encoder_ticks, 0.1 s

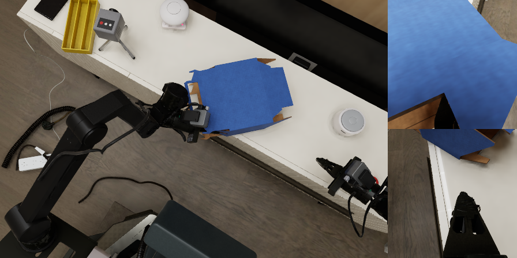R joints -6 120 -105 28 64 -70, 491 -216 116, 19 89 -41, 98 -20 1, 0. L joints -19 124 -65 -45 -46 38, 435 53 43, 27 -90 -34, -96 -29 1, 2. Camera 277 43 869, 15 9 -98, 51 -86 0
1978,3416,858,2362,2773,1254,0,1834,3463,1307,1539,1524,2481,2

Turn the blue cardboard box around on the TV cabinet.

1978,3416,858,2362,2773,1254,0,1869,3458,1207,1758,1422,2619,0
